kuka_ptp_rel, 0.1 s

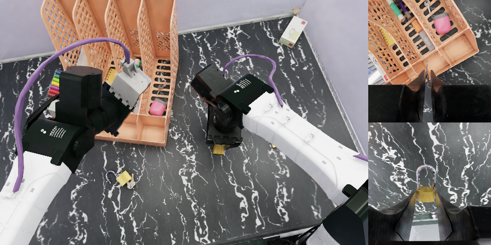R joints 28 109 92 -69 2 44, 302 -126 108, 9 -1 -100, -28 -96 -2, 30. L joints -25 99 88 -35 8 28, 413 103 183, 55 -40 -74, -76 -61 -23, 5. Camera 146 -3 753, 34 -6 -94, -20 -98 -1

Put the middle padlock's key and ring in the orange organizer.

R: PTP_REL {A1 0.01, A2 0.39, A3 -1.95, A4 2.41, A5 -0.07, A6 -2.16}
R: GRIP(0.0)
L: PTP_REL {A1 0.48, A2 1.04, A3 -2.42, A4 2.68, A5 -0.08, A6 0.59}
L: GRIP(0.0)
